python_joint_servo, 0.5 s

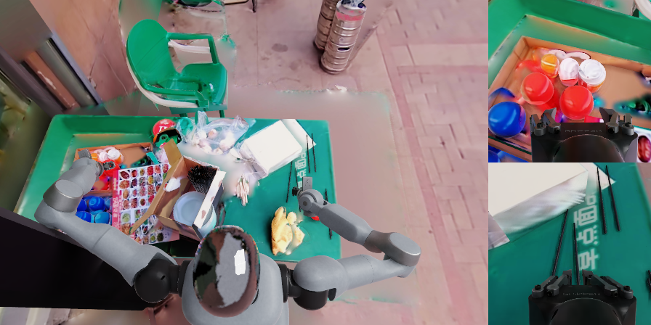R joints -21 25 -47 113 104 -23 50, 484 -274 50, 54 0 -84, 1 -100 0, 18. L joints 122 32 -23 -68 -144 17 2, 533 683 109, 45 21 -87, 42 -91 0, 74. Camera -83 -46 1417, 45 3 -89, 4 -100 -1
right.servo_j([-0.359, 0.439, -0.821, 1.967, 1.819, -0.398, 0.873])
right.gripper.move(0.018)
left.servo_j([2.131, 0.566, -0.406, -1.194, -2.516, 0.302, 0.039])
left.gripper.move(0.074)

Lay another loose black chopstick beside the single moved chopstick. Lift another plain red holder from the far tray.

right.servo_j([-0.295, 0.668, -0.772, 1.870, 2.035, -0.367, 1.176])
